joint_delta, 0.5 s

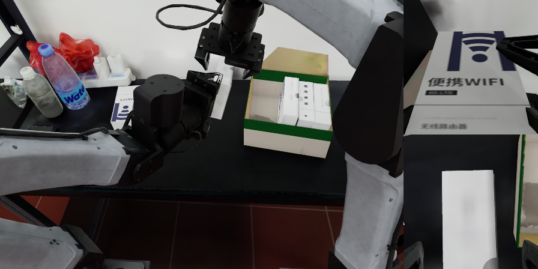R joints 30 111 111 -71 3 39, 387 -17 194, 32 12 -94, -15 -97 -17, 81. L joints -37 76 28 34 -8 -86, 331 11 168, 85 -46 -25, 17 -20 96, 85. Camera -83 -2 555, 62 6 -78, 5 -100 -3

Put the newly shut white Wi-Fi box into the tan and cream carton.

R502474478515490503438 L500499500500501500459
